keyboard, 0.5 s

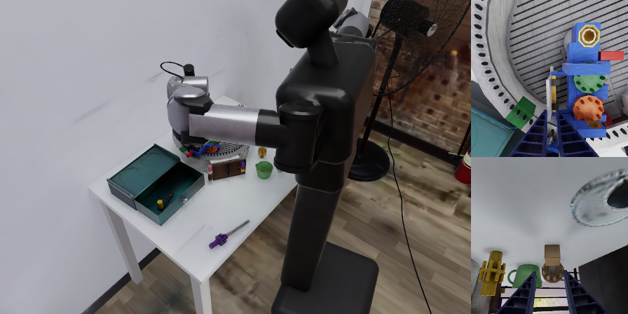R 219 993 1099, -22 79 -58, 94 2 -33, 34. L -144 904 1039, 2 96 27, 100 0 -6, 13. Camera 1044, 0 70 72, 100 -1 0

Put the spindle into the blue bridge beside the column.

R> d1 f1 w1 L> x1
